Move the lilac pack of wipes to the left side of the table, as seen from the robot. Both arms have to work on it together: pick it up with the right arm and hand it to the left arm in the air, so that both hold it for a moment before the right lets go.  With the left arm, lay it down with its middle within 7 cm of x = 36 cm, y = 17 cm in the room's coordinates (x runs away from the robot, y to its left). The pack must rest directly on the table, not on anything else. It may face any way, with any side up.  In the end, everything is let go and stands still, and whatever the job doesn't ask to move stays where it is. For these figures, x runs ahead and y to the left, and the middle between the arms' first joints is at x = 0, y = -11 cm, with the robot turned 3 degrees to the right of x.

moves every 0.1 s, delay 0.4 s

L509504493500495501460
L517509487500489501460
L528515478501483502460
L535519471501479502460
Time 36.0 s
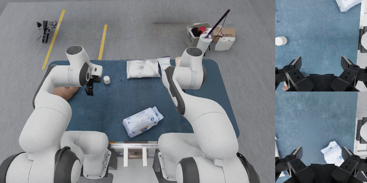C561 R558718369500600498495498400085e552634251 L432719375501600499495499400085e427633257

L530517472502481502460
L530517471503480502460
L530518470504478502460
L527516474504481501463
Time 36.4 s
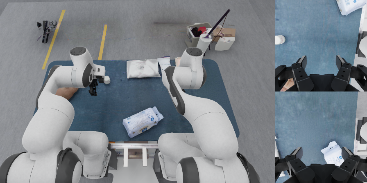C561 R558718369500600498495498400085e552634251 L436720373500600498505498400060e429634256

L529517472504480502472
L531518471504479502481
L527516475504481501490
L528518473504481502500
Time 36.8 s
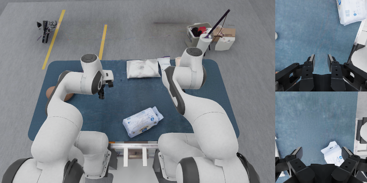C561 R558718369500600498495498400085e552634251 L445725365497600497525498403024e431637250

L529519472504479502500
L525517475504481502500
L527518474504480502499
L528518473504479502499
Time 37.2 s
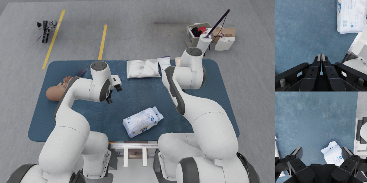C561 R558718369500600498495498400085e552634251 L454729358495600498542500409001e432641245

L524516476503481501499
L526517474503480502499
L527518473503479502499e501517481
L523516476503482502499e502517482
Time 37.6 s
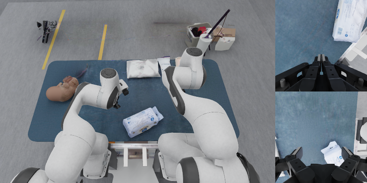C561 R558718369500600498495498400085e552634251 L463734352493600498559502419001e432644241

L524517474503481502499
L526518472503478502499
L522515475502481502499
L525516473502480502499
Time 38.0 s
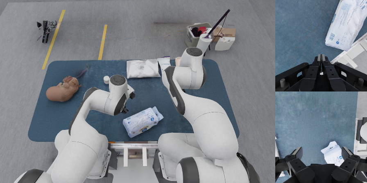C561 R558718369500600498495498400085e552634251 L471738345492600497573504432001e433646239

L528516473502479502499
L525513476502481502499
L528514475502481502499e506510491
L531515473501479502499e509508493
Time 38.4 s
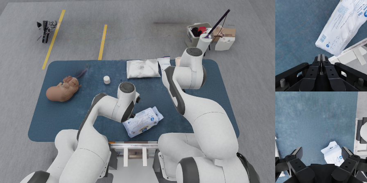C561 R558718369500600498495498400085e552634251 L479743338490599497584507447001e434648236

L527514476501481502499
L529514475500480503499
L531515474500478503499
L527514478499481502499
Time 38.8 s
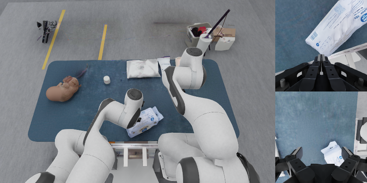C561 R558718369500600498495498400085e552634251 L487748331489599497593509464001e435650235

L528519478499480502499
L529523478499478502499
L522519483499483502499
L516528489500489501499
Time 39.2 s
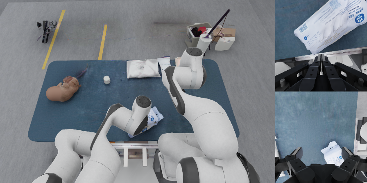C561 R558718369500600498495498400085e552634251 L495752324488599496598512482001e437651233

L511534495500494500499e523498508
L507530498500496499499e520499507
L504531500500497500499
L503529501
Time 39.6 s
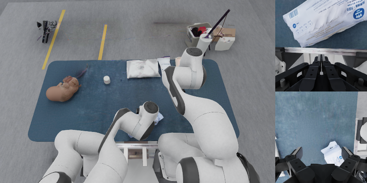C561 R558718369500600498495498400085e552634251 L502758318486599494599514499001e442651234

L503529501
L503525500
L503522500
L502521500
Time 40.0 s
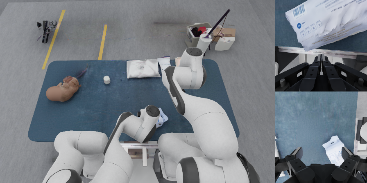C561 R558718369500600498495498400085e552634251 L504766316485599493599515502001e447651235

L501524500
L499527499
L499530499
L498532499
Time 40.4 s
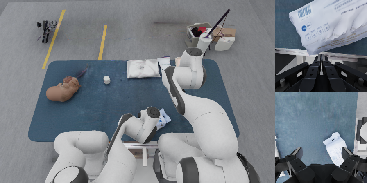C561 R558718369500600498495498400085e552634251 L504770317485599494599515504001e450651237

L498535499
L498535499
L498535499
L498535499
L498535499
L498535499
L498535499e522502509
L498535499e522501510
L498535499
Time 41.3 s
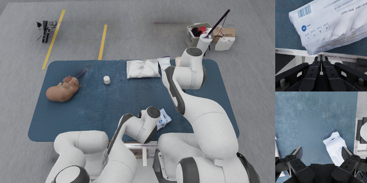C561 R558718369500600498495498400085e552634251 L505770317486599494599515504001e451651237

L497535499
L497535499
L497535499
L497535498e522500510
L497535498e522500510
L497535498
L500500500
hold
L500495500
L500496500
L499496499
L499497499
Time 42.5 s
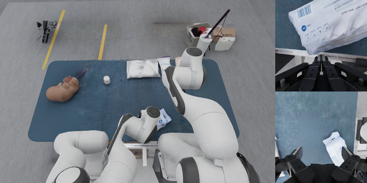C561 R558718369500600498495498400085e552634251 L505770317486599493599514504001e451652237

L499498499
L499498499
L503493496499496499499
L507489492497492497499
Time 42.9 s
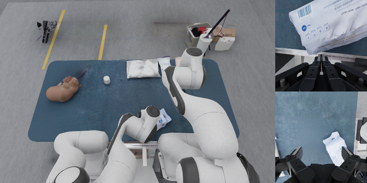C561 R558718369500600498495498400085e552634251 L505770317487599493599514505001e451651237

L514490487495486495499
L521494483494482493499
L519501484495485494499
L515507486496489495499
L508513489497493498499
L505518493498495499499
L503516498500497499499
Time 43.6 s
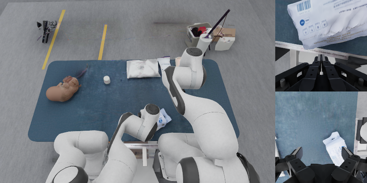C561 R558718369500600498495498400085e552634251 L509768315493599488598509516001e451651237

L502515501
L503514501
L502514501
L502511501
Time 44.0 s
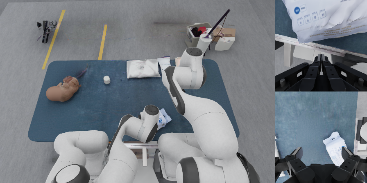C561 R558718369500600498495498400085e552634251 L511771312496599484597508522001e452650238

L502510501
L503510502
L503512502
L503512502
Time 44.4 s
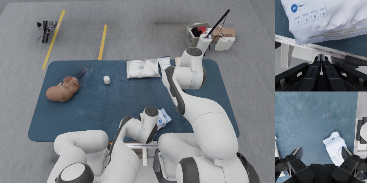C561 R558718369500600498495498400085e552634251 L511774312496599485597508523001e454651239

L503509502e510505500
L503506501e507504500
L503504502
L503503502
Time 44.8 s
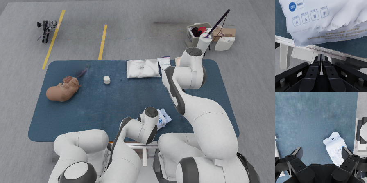C561 R558718369500600498495498400085e552634251 L511777312496599485597508524001e455651239

L502503502
L502503502
L502503502
L502503502
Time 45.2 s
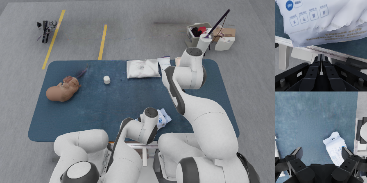C561 R558718369500600498495498400085e552634251 L512778312496599484597508524001e457651240

L502503502
L501502503
L501501503
L500500502
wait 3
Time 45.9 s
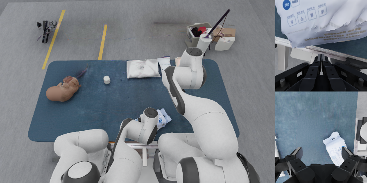C561 R558718369500600498495498400085e552634251 L512778312497599484597507523001e457651240

L499500512502504500499
L498500522503508499499
L496500532504512499499
L495500538505514499499
L494500540506516499499
L493499541506517500499
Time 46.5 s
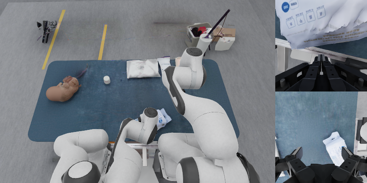C561 R558718369500600498495498400085e552634251 L512778313497599485598506521001e458651240

L493499541507517500499
L493499541507517501499
L493499541507517501499
L493499541506518501499
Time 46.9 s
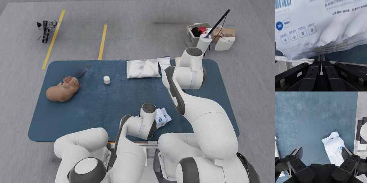C561 R558718369500600498495498400085e552634251 L511779323499599489600502509001e463652243

L493494533505515501499
L492490524504513501499
L491476515503509500499
L490463509502506499499
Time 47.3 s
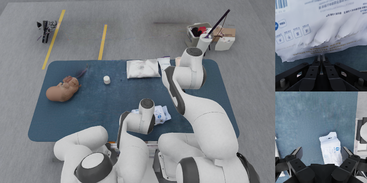C561 R558718369500600498495498400085e552634251 L510779335500600496600499492001e468652247

L488453508502504498499
L485450506500504497499
L483453505500503497499
L479464507500505494499
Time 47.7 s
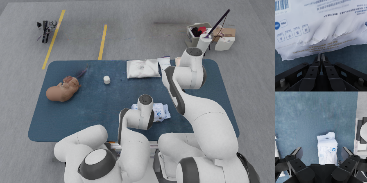C561 R558718369500600498495498400085e552634251 L509776343501600500598499481001e470651249

L476474508500507490499
L473487507501509486499
L474496505500510481499e478484507
L475504505500511478499
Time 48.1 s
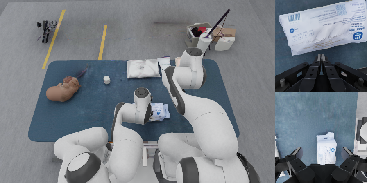C561 R558718369500600498495498400085e552634251 L508762347507600501597494477001e463648247

L476508505500512477499
L477511506500512477499
L479512506499512476499
R493508498500500500460 L481513507499512476499
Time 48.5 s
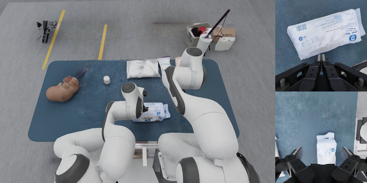C561 R558718369500600498495498400085e552634251 L503756352522598502593480468001e459645248

R487516496500501500460 L481513508498511475499
R478527493500501500460 L483513508498511475499
R470536490501502500460 L486511507497511475499
R472535491501502500460 L491509504497509479499
